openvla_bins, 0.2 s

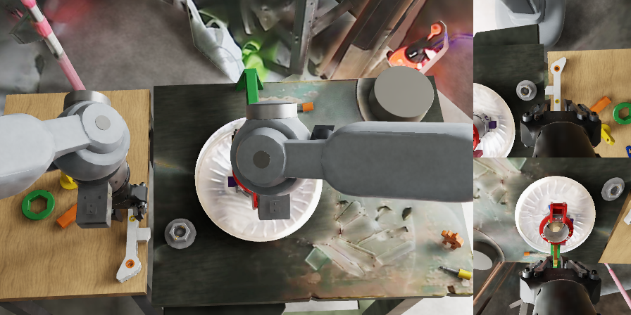R 36 -32 935, -3 -10 99, -100 4 -3, 18. L -180 104 969, 3 43 90, -100 3 1, 30. Camera 959, 0 -44 -90

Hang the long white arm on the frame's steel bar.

128 128 128 128 128 128 45 128 131 133 128 128 128 74
